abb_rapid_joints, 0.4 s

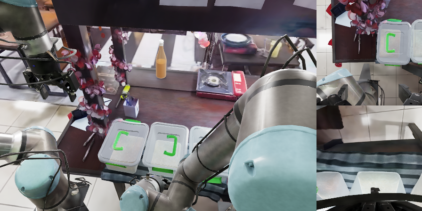R joints 163 -77 148 -164 -130 77, 135 -30 121, 63 -16 -76, 12 99 -10, 0. L joints 36 -139 112 -63 -90 -234, 186 303 465, -1 -1 -100, 0 -100 1, 87. Camera -252 -71 899, 72 10 -69, 13 -99 0
T_ROB_R: MoveAbsJ [162.7,-77.4,148.5,-163.6,-130.3,76.6], vmax, fine, tool0;
T_ROB_R: g_MoveTo 0.0;
T_ROB_L: MoveAbsJ [35.8,-138.6,112.0,-63.5,-90.2,-233.9], vmax, fine, tool0;
T_ROB_L: g_MoveTo 87.5;

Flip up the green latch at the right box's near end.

T_ROB_R: MoveAbsJ [162.5,-72.8,148.1,-147.2,-132.9,89.7], vmax, fine, tool0;
T_ROB_R: g_MoveTo 0.3;
T_ROB_L: g_MoveTo 87.3;
